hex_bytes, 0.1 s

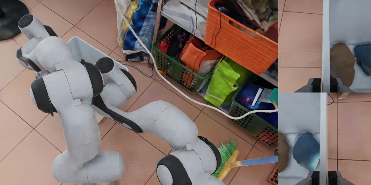R -123 1225 655, 1 99 15, 80 9 -59, 9. L -392 1224 853, 19 98 11, 80 -8 -60, 10. Camera 1457, 0 88 47, 100 0 0

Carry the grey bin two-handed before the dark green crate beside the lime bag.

81C7E972D800800800FF283080E728800800800FFF
